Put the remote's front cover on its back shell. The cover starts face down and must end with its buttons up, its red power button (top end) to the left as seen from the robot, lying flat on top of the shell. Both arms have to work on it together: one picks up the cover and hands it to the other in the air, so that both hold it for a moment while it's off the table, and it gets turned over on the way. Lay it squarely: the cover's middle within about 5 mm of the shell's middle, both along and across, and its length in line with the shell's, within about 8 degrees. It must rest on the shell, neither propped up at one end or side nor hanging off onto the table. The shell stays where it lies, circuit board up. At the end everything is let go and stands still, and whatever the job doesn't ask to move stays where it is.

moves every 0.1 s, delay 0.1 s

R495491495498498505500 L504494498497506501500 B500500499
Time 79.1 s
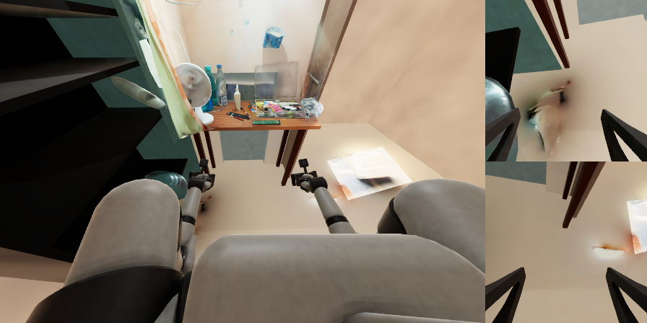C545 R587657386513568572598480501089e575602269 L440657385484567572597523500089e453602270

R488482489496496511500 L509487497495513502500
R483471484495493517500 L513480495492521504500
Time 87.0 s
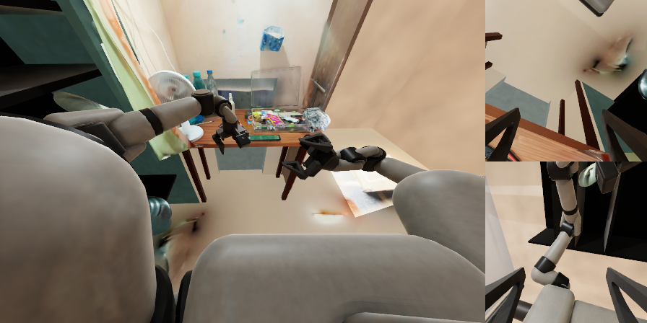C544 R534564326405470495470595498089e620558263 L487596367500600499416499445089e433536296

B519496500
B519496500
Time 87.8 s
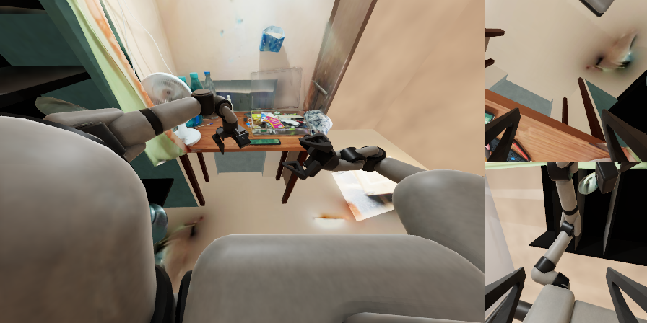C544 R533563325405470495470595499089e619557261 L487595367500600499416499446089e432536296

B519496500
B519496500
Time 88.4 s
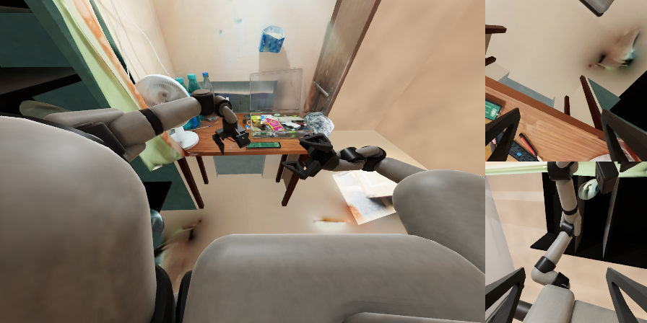C544 R532567322405470496470595499089e618561258 L487599364500600499415499447089e431540293

B519496500
B518495500
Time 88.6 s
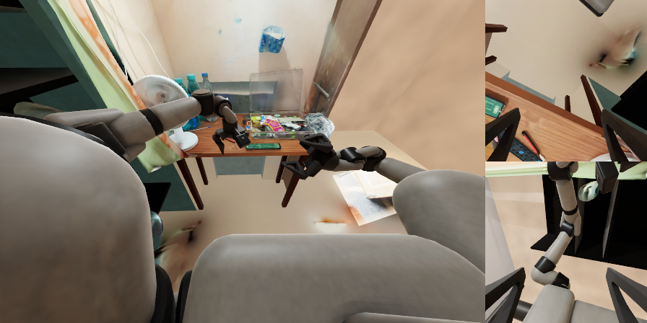C544 R532567322405470496470595499089e618561258 L487599364500600499415499447089e431540293

B518495500
B518495500
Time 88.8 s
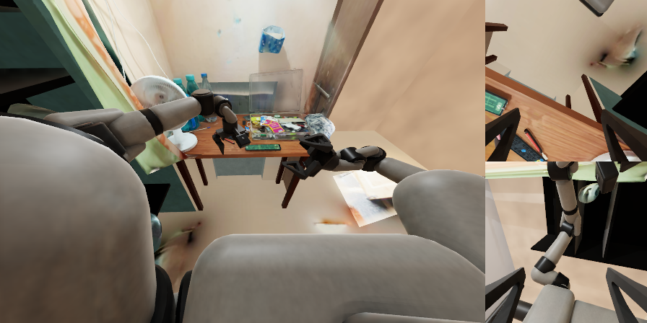C544 R534564328405470495470595498089e621558265 L488596369500600499416499445089e434537298

B519496500
B519496500
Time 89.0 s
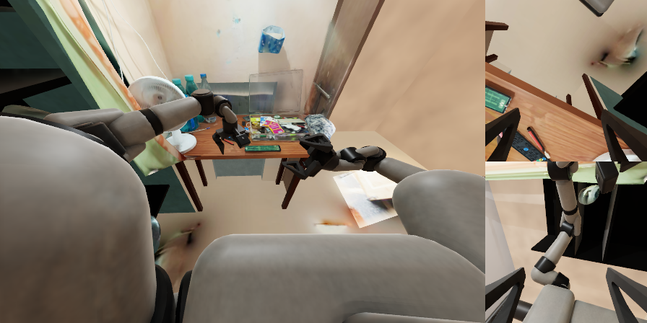C544 R538562321405470496470595499089e624557257 L493594363500600499416499446089e437535292

B519496500
B519496500
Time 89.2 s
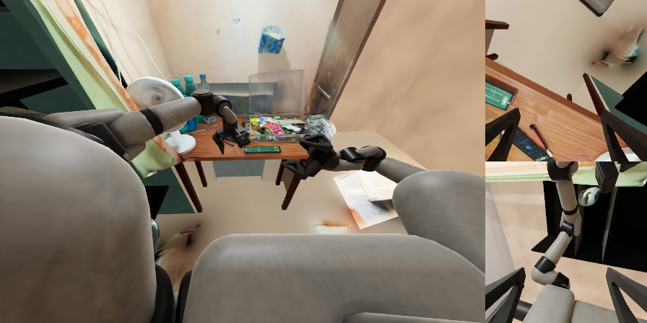C544 R535563326405470494470595498089e622557264 L488595368500600499416499445089e434536296

B519496500
B519496500
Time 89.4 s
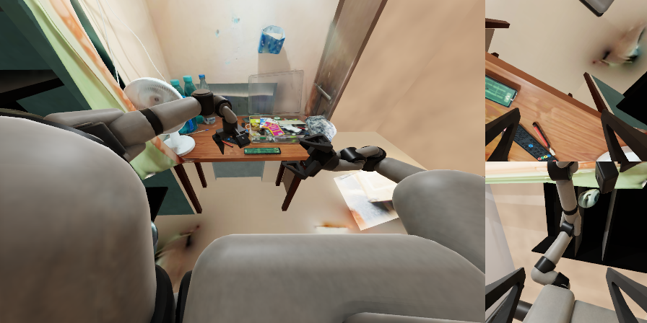C544 R534559324405470496470595499089e620553261 L488591366500600499416499446089e433531295

B519496500
B519496500
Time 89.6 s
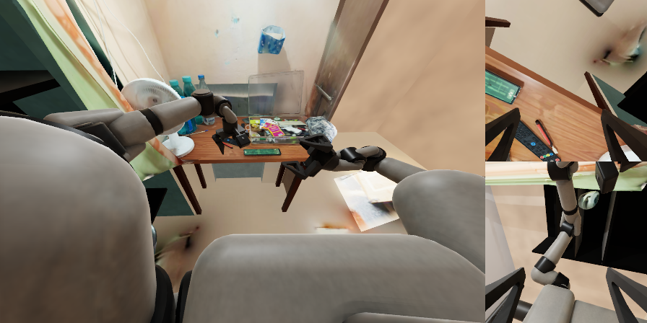C544 R537564329405470495470595499089e624558266 L491596371500600499416499446089e437537299

B519496500
B519496500
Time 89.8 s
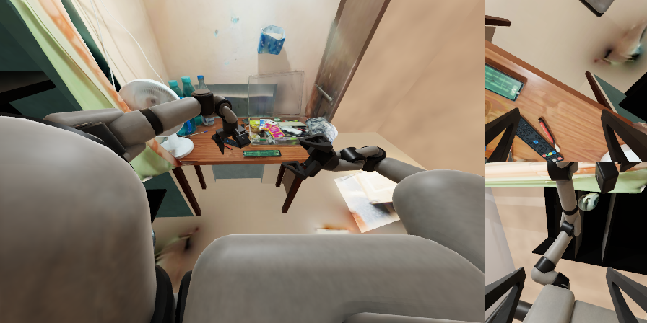C544 R533561327405470495470595499089e620555263 L488593369500600499416499446089e433534298

B519496500
B519496500
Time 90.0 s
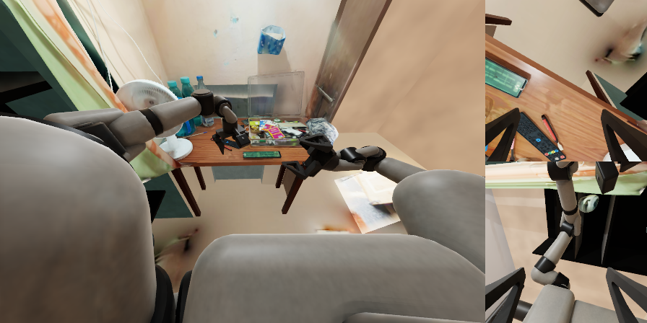C544 R534561325405470495470595499089e621555261 L488593367500600499416499446089e434534295

B519496500
B519496500
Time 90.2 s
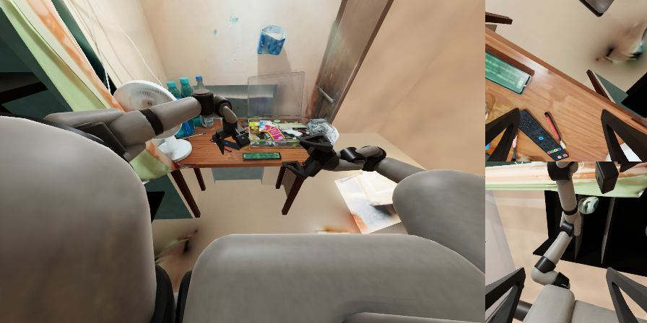C545 R534564323405470496470595499089e620558260 L488596365500600499416499446089e433537294

B519496500
B519496500
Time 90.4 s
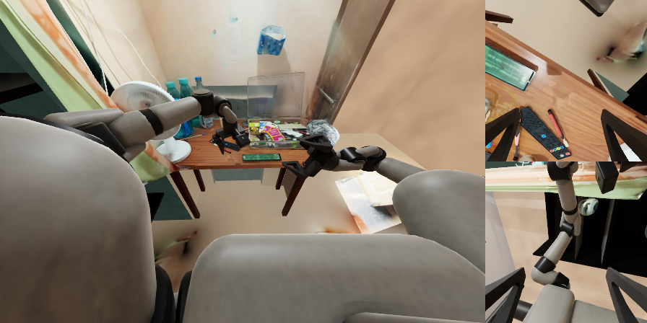C544 R534563325405470495470595499089e620557262 L488595367500600499416499446089e433536296

B519496500
B518495500
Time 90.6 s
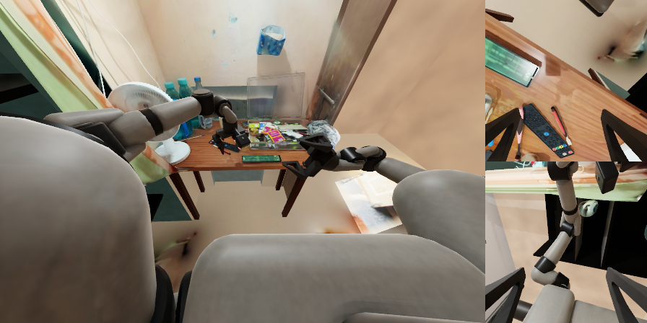C544 R535564326405470495470595499089e622558262 L489596368500600499416499446089e435537296

B518495500
B518495500
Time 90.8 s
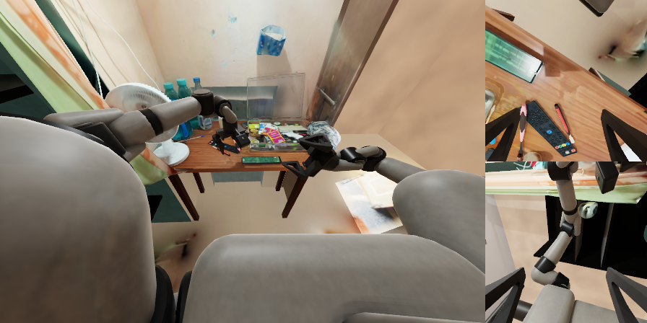C545 R534566322405470495470595499089e621560259 L488598364500600499416499446089e434539293

B519496500
B519496500
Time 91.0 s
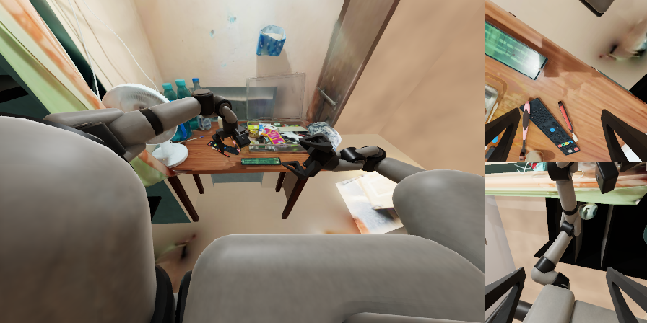C544 R535564326405470495470595499089e622558262 L489595367500600499416499446089e435536296

B519496500
B519496500
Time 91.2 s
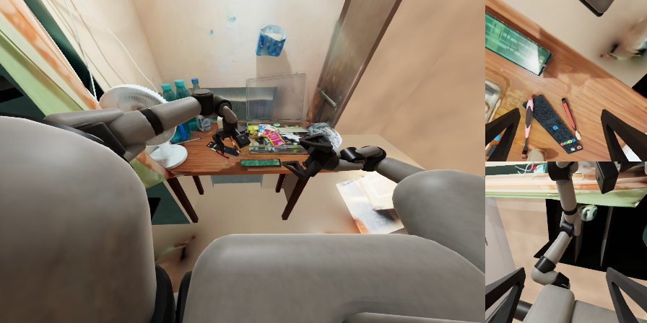C544 R533563325405470495470595499089e620557262 L487594367500600499416499446089e433535295

B519496500
B519496500
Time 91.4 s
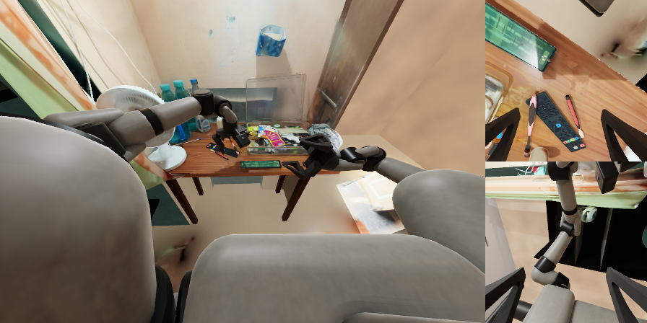C543 R532564322405470497470595499089e617558257 L486596364500600499415499447089e431536294

B519496500
B519496500
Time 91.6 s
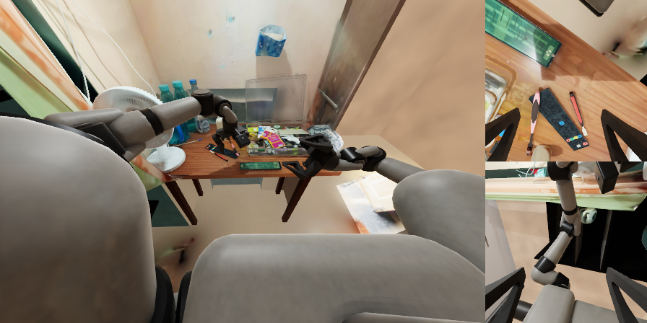C545 R533565325405470495470595499089e620560262 L487597367500600499416499446089e433538295

B514497500
B509498500
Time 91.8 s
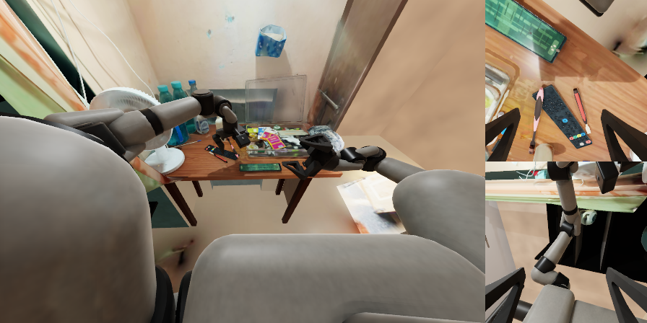C544 R533562325405470495470595499089e620557262 L487594366500600499416499446089e433535295

hold
hold
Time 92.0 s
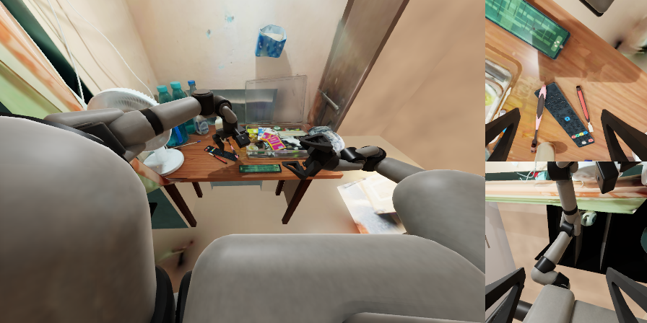C544 R534564328405470495470595499089e621558265 L488596370500600499416499446089e433536298

hold
hold
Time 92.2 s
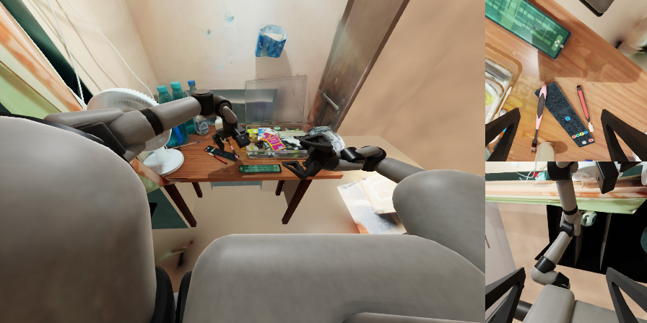C544 R534564328405470495470595499089e621558265 L488596369500600499416499446089e433536298

L499502515502504497460
L498505530504508493460
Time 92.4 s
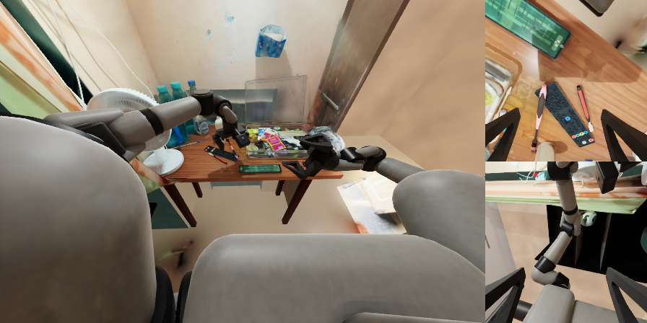C544 R534564328405470495470595499089e621558265 L488596370501600499415500447082e434537298

L498508538505508492460
L501517532503509492473e527508519
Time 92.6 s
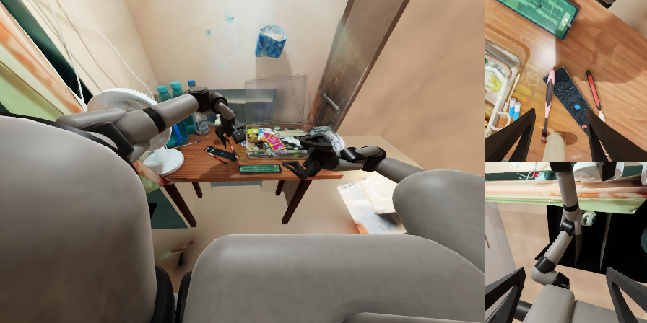C544 R534564328405470495470595499089e621558265 L487594376504600503413505451055e436538300

L505522529502509492488e533508520
L503522529503508494500
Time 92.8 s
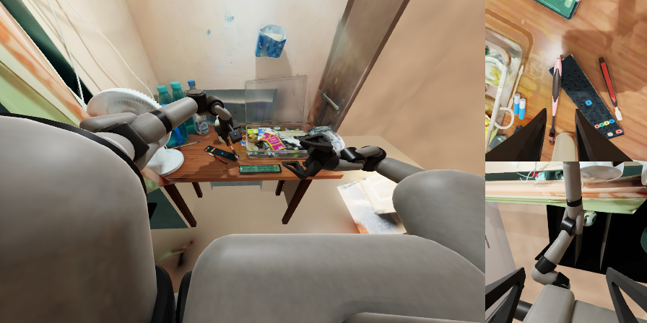C544 R534564328405470495470595499089e621558265 L485600384512599504410512457029e442541305

L508524522503506494500
L512535511501505496500
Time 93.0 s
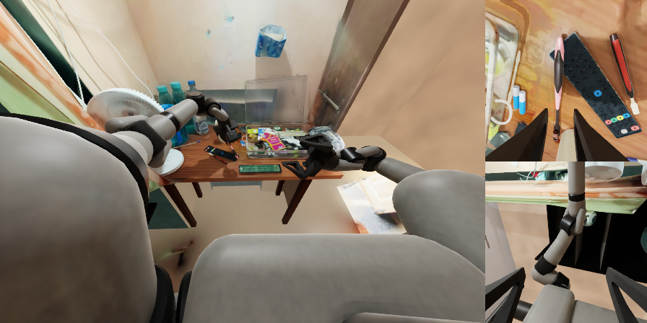C544 R534564328405470495470595499089e621558265 L484602391516598508409517462028e449543308

L510534502499503498500
L508525498
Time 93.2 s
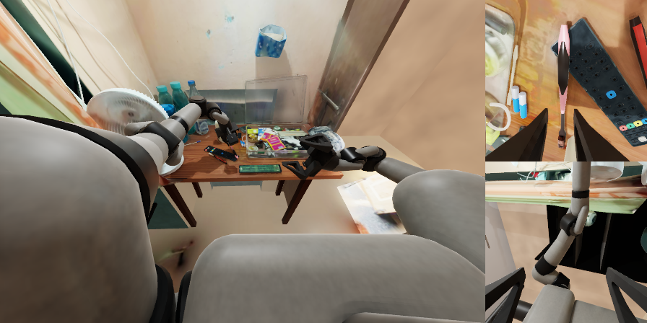C544 R534564328405470495470595499089e621558265 L485609393517598508408519465028e454545311

L505511499
L503506499
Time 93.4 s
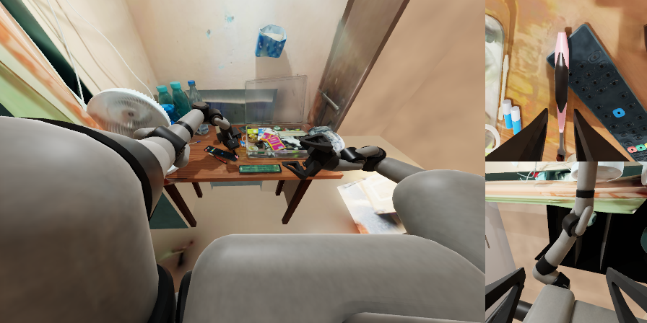C544 R534564328405470495470595499089e621558265 L487613393518598507408520465028e456548311

L501504500499500500472
L501502500500500500472
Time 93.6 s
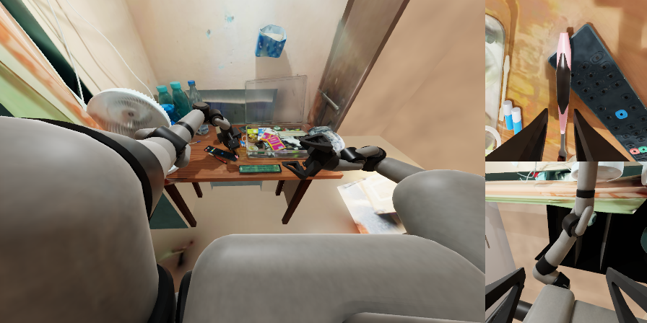C544 R534564328405470495470595499089e621558265 L487613393518598508408520465021e457548312

L502502499500501500486
L501502499500500500490
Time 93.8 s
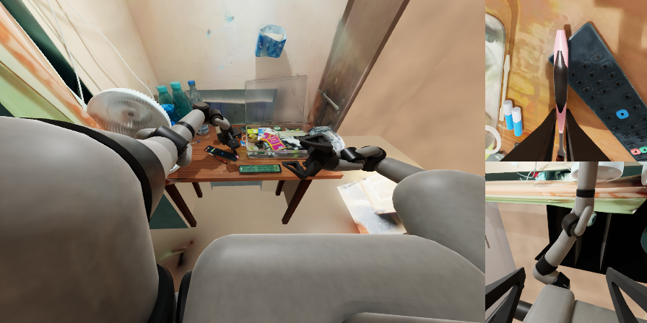C544 R534564328405470495470595499089e621558265 L488613393519598507408520466010e457548312

L498502500499499500490
L500501500499500500490
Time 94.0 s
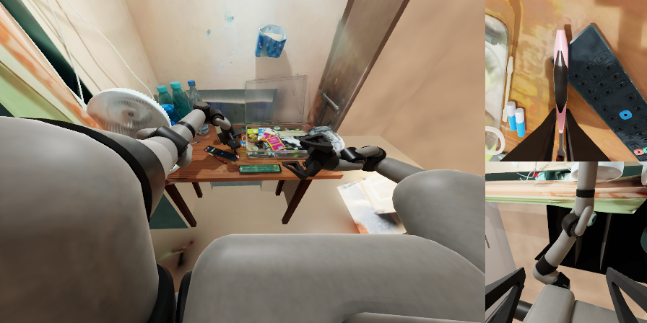C544 R534564328405470495470595499089e621558265 L488613393519598508408520466010e457548312

L499501499
L501502498
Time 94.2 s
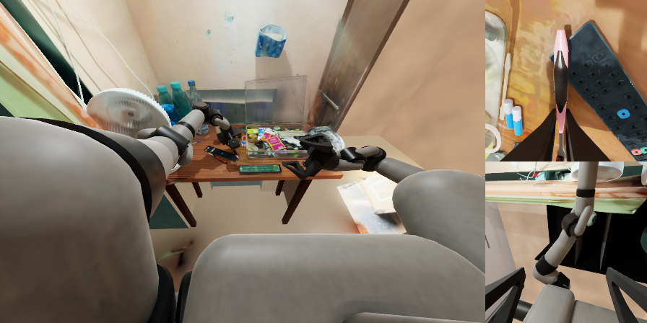C544 R534564328405470495470595499089e621558265 L487613393519598507409521465010e458548312

hold
hold
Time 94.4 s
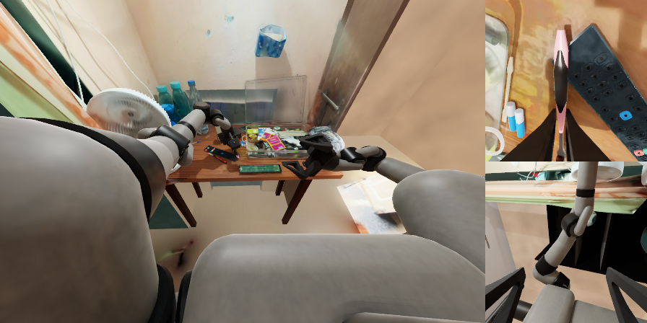C544 R534564328405470495470595499089e621558265 L488613393519598507408520466010e458547312

hold
hold
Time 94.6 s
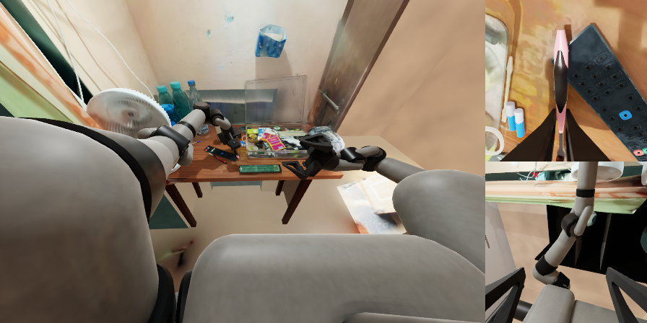C544 R534564328405470495470595499089e621558265 L488613393519598507408520466010e458547312

hold
hold
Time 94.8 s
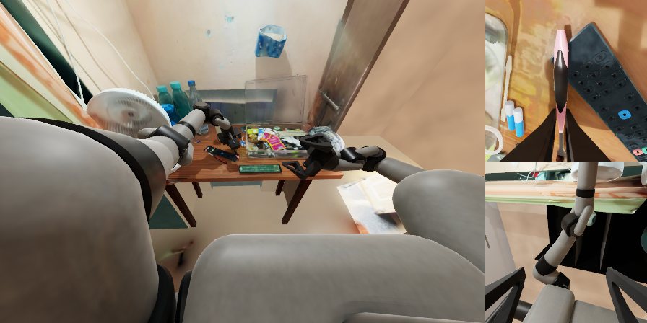C544 R534564328405470495470595499089e621558265 L487613393519598507408520465010e458547312

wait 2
L499494499
L499488498
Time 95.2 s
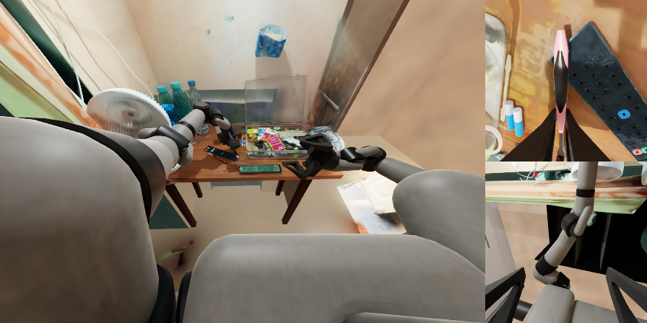C544 R534564328405470495470595499089e621558265 L488613393519598507408520465010e458547312

L499477497
L496468497
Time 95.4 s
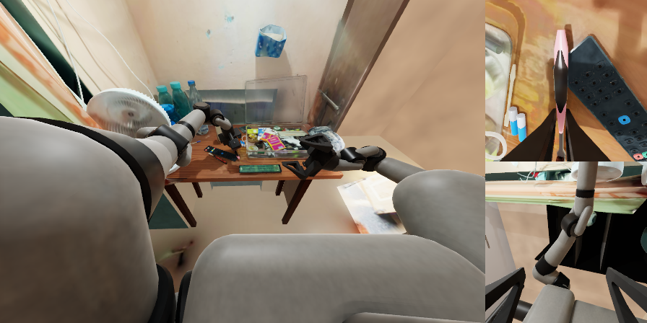C544 R534564328405470495470595499089e621558265 L489613391520598505408520466010e457547312

L496470486
L495479473
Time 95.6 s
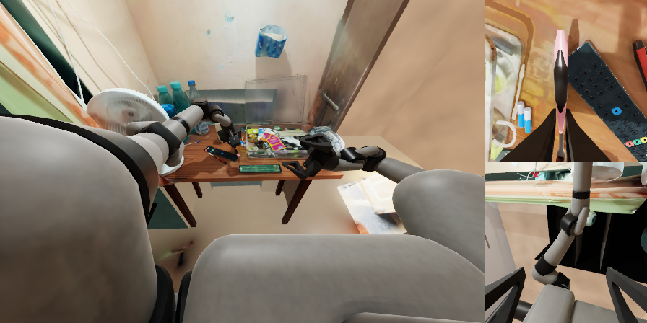C544 R534564328405470495470595499089e621558265 L489607389520598505408520466010e452544309

L486491468499488502490
L479495471498476503490
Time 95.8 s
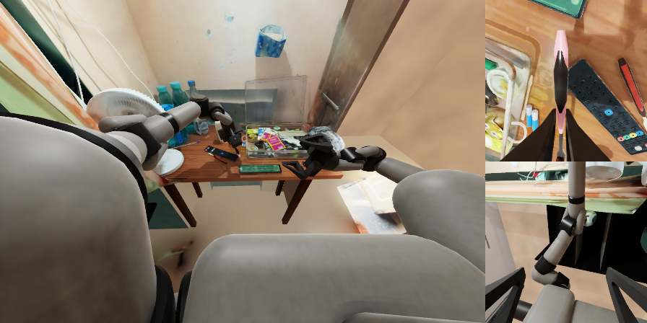C544 R534564328405470495470595499089e621558265 L490603383518598506408519465010e443541305

L478497475497473504490
L482493481498474503490
